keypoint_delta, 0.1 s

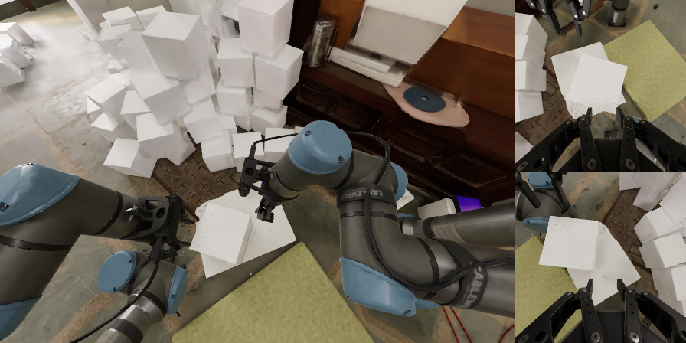R 0 494 161, -30 95 6, 17 -1 99, 51. L -195 484 74, 31 95 -2, 1 -2 -100, 51. Camera 829, -2 88 47, 100 2 0

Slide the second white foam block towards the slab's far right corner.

R500506568524505497514505489 L527495481492506504465505518
